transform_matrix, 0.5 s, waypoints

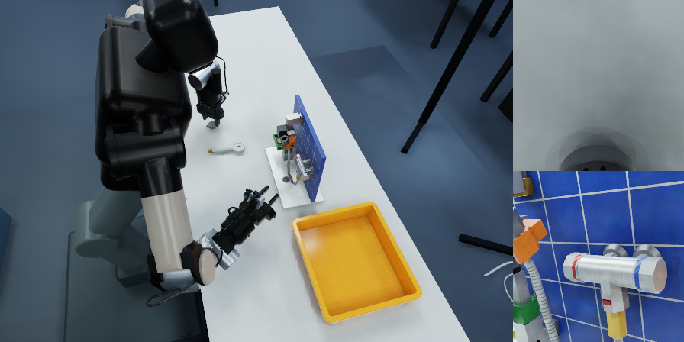R 291 -148 149, 83 55 8, 55 -82 -13, 30. L 170 333 42, 0 1 -100, 65 -76 -1, 54. Camera 92 -727 1114, 15 57 -81, 97 -26 0
right matrix: 0.006 0.554 0.833 0.291 -0.151 -0.823 0.548 -0.148 0.989 -0.129 0.078 0.149; gripper: 0.030
left matrix: 0.756 0.655 -0.002 0.170 0.655 -0.756 0.008 0.333 0.004 -0.008 -1.000 0.042; gripper: 0.054

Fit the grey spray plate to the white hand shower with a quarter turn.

right matrix: 0.006 0.554 0.833 0.291 -0.150 -0.823 0.548 -0.148 0.989 -0.128 0.078 0.149
left matrix: 0.757 0.654 -0.001 0.172 0.654 -0.757 0.005 0.331 0.002 -0.004 -1.000 0.025; gripper: 0.014
